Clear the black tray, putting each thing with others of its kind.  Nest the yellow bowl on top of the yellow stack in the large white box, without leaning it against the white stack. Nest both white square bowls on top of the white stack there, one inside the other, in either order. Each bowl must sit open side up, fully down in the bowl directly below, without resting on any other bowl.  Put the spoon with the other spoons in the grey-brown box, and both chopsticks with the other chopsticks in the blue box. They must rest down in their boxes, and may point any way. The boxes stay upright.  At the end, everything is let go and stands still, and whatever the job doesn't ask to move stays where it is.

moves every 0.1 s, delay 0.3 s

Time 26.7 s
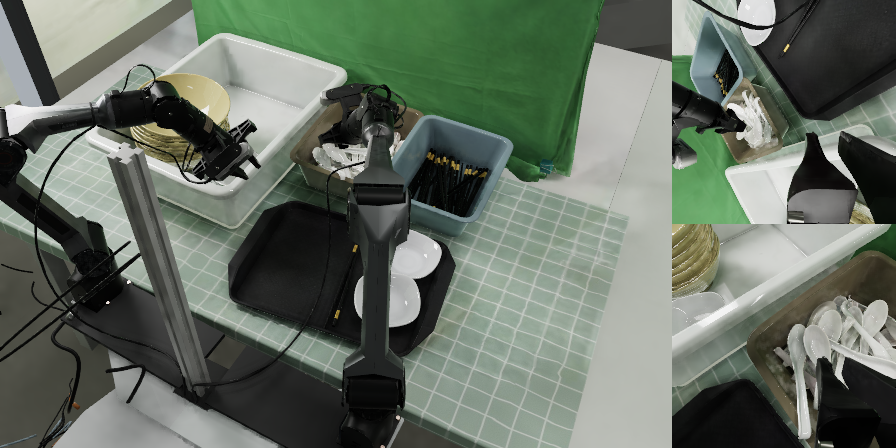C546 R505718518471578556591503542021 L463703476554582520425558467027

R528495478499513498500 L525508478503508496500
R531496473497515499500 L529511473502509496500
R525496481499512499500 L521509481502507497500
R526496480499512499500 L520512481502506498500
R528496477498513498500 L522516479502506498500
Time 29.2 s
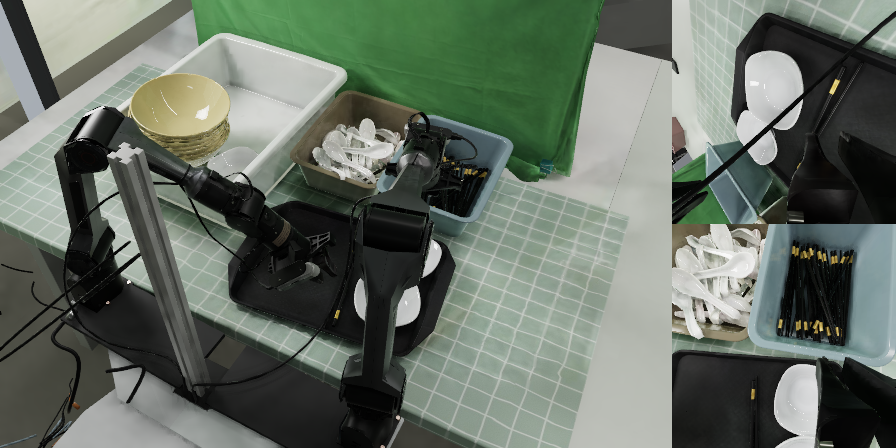C546 R546715477512587547596502471021 L499734436561579500421561499027

R506500492498502499500 L508499494500502497500
R504500493 L506497495500502497500
R504500494 L505496496500502497500
R503500495 L505496497500501497500
R503500495 L505496497500501497500
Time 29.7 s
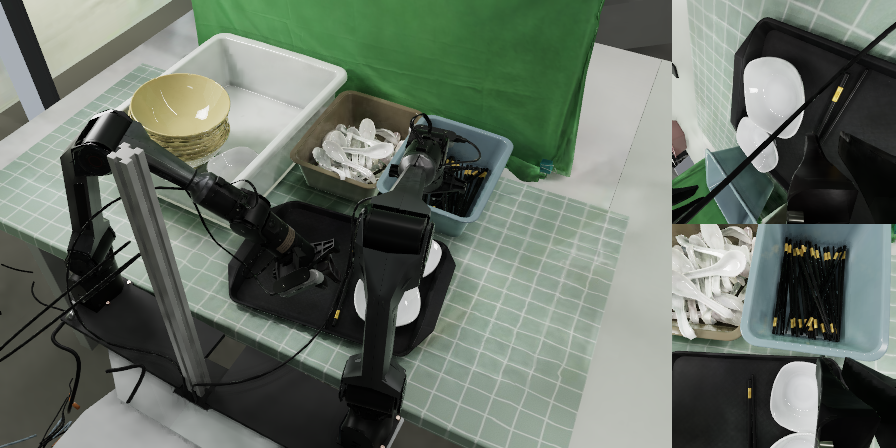C546 R547715475514588546595502468021 L501736434561579500421561500027

R503500495 L504496497500501497500
R502500496 L504496497
R502500497 L502497498
hold
hold
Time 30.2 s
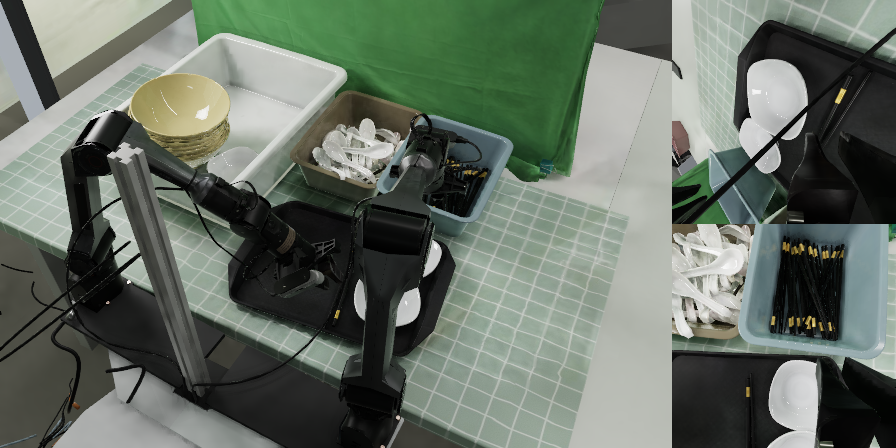C546 R548715474514588545595501468021 L502735433563578499422563501027

hold
hold
L506505499
L512510498
L519518497500501500500
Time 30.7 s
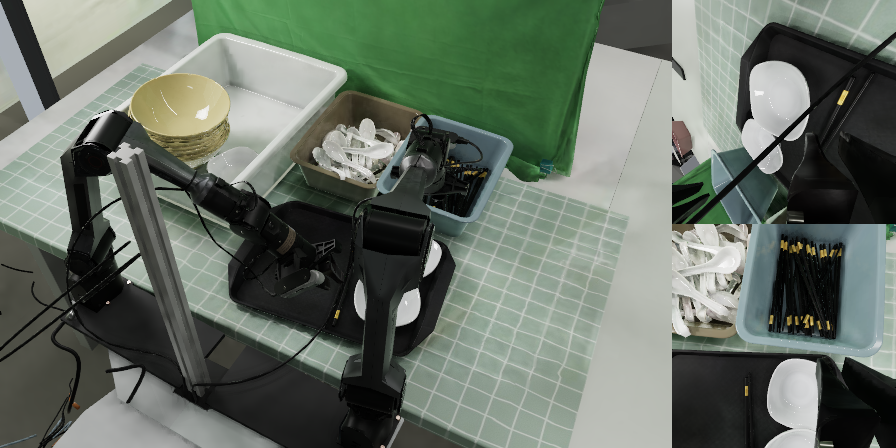C546 R548715473515588544595501467021 L502735433563578499422563501027

L524524496
L523525496
L521523498
L517519500
L514516500
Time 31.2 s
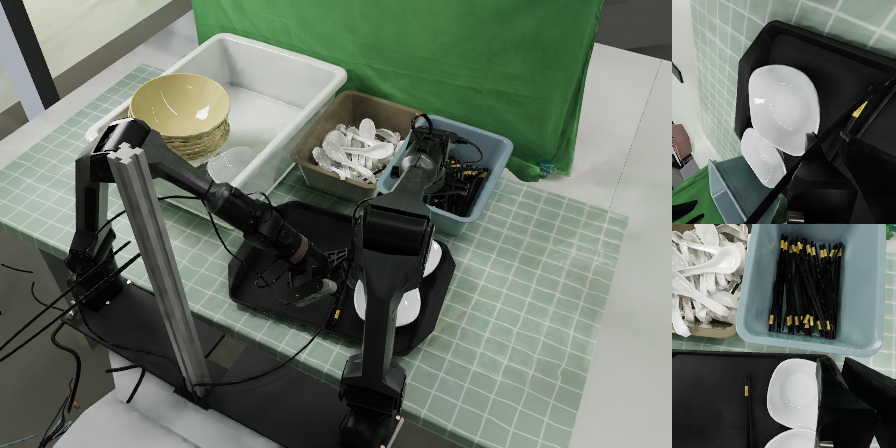C546 R548715473515588545595501467021 L508741432563577498423563502027

L509510502
L504505502
L502502503500500500487
L501501503500500500487
L501501503500500500485
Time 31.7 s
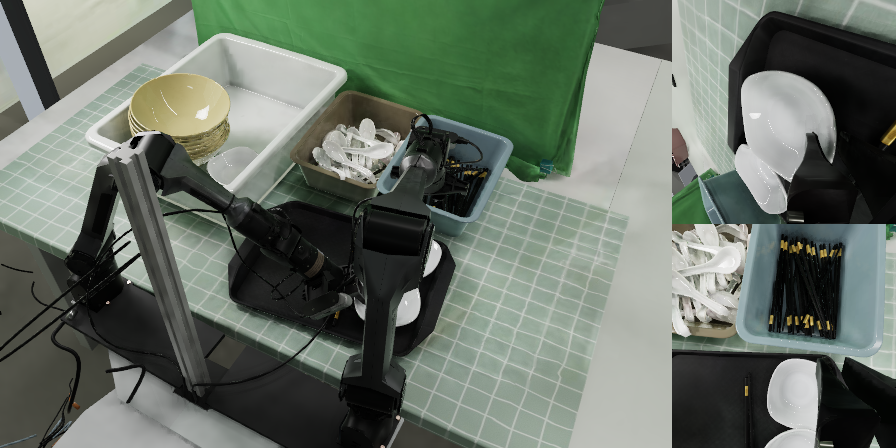C546 R548715473515588545595501467021 L514748431563578498422563502027

L501501504500499500491
L500500503499499501491
L497503503500499502495
L495505503
L495505503501500503500
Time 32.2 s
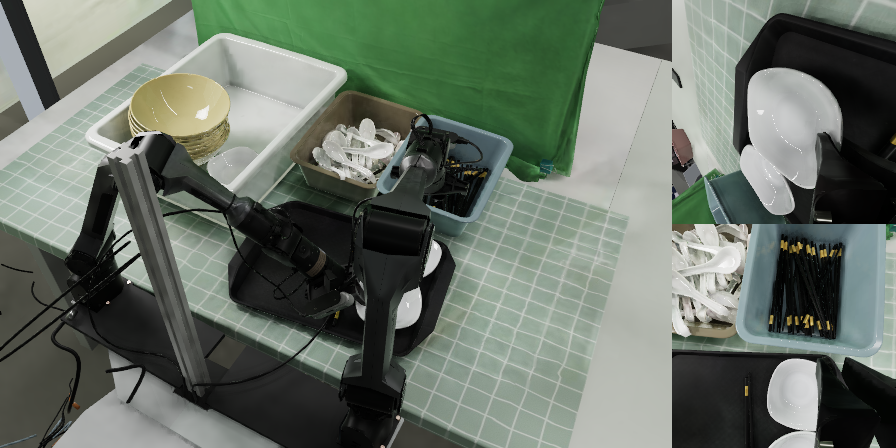C546 R548715473515588545595501467021 L516746431565576497424565502004

L493494503501500502500
L492484503501500501497
L487472507501498500497
L483463510501497499497
L486465509500497498497
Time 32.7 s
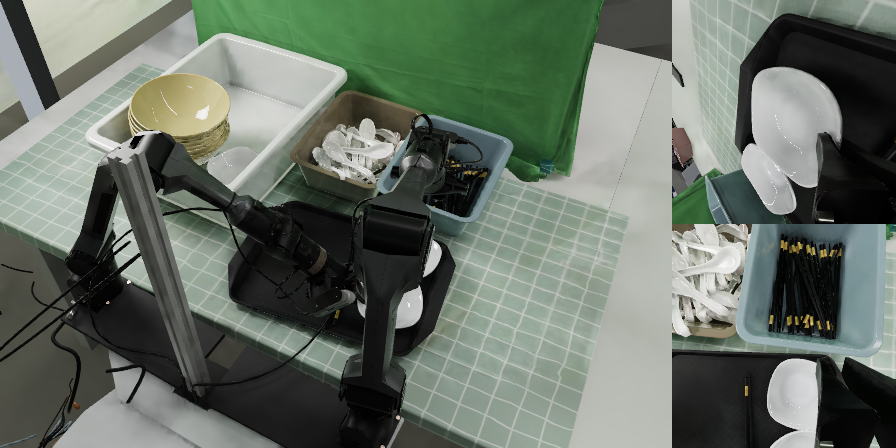C546 R548715473515588545595501467021 L516745431565576497424565503003

L482467513500497499498
L476471518500495500498
L472471523500494500498
L471470524500494500498
L471470524500494499498
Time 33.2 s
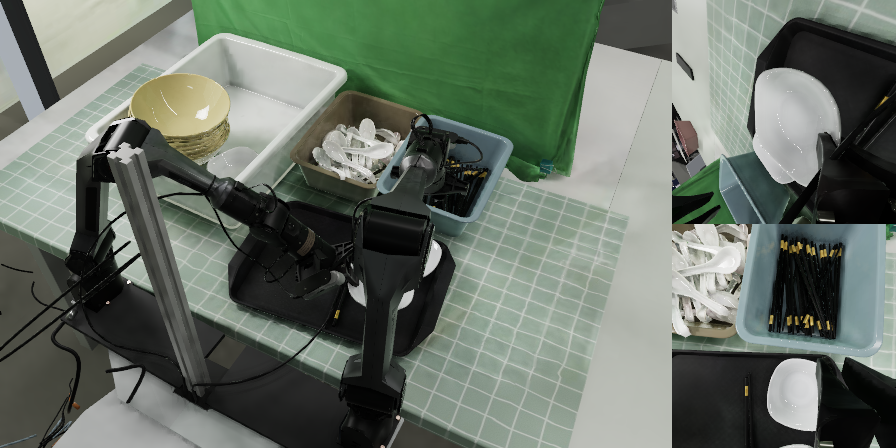C546 R548715473515588545595501467021 L510734434566575499425566500003

L470471524500494500498
L469471524500493500498
L469471525500493500498
L468472524500494500498
L468473524500494500498
